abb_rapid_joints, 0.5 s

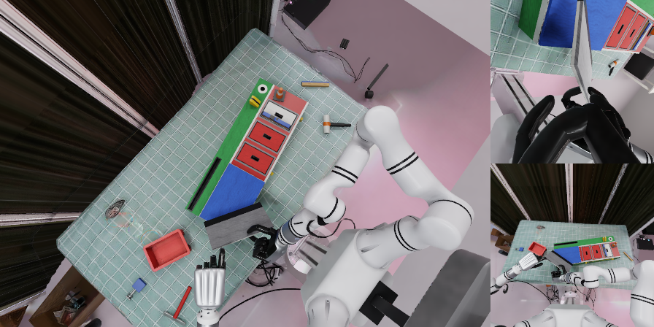R joints 75 -84 52 -114 75 45 90, 304 87 208, 85 9 -51, -49 44 -75, 6, tips -19 95 114, -41 100 144, -31 77 82, -45 76 74, -65 69 67. L joints -33 -62 8 -90 114 89 -1, 320 184 256, -3 -71 -70, 49 -62 61, 39, tips 21 92 122, 46 122 145, 39 79 96, 49 70 65, 58 73 48. Camera 351 26 1123, 10 -11 -99, -77 -63 -1
T_ROB_R: MoveAbsJ [75.3,-83.7,51.9,-114.3,75.2,45.4,90.2], vmax, fine, tool0;
T_ROB_R: g_MoveTo 6.3;
T_ROB_R: Set_thumb [-19.1,94.9,113.7];
T_ROB_R: Set_index [-41.0,100.1,144.2];
T_ROB_R: Set_middle [-30.6,76.6,82.2];
T_ROB_R: Set_ring [-44.6,76.2,73.8];
T_ROB_R: Set_little [-64.6,69.5,67.2];
T_ROB_L: MoveAbsJ [-33.5,-62.3,7.5,-90.3,113.9,89.0,-0.6], vmax, fine, tool0;
T_ROB_L: g_MoveTo 39.0;
T_ROB_L: Set_thumb [21.2,92.1,122.5];
T_ROB_L: Set_index [46.0,122.3,144.9];
T_ROB_L: Set_middle [39.4,79.5,95.5];
T_ROB_L: Set_ring [49.1,69.5,64.8];
T_ROB_L: Set_little [58.3,73.2,48.3];

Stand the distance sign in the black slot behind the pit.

T_ROB_R: MoveAbsJ [79.9,-89.2,54.8,-113.0,68.3,48.4,107.1], vmax, fine, tool0;
T_ROB_R: g_MoveTo 0.0;
T_ROB_R: Set_index [-40.9,100.0,144.2];
T_ROB_L: MoveAbsJ [-32.8,-64.0,7.6,-88.5,114.5,89.9,-0.7], vmax, fine, tool0;
T_ROB_L: g_MoveTo 37.5;
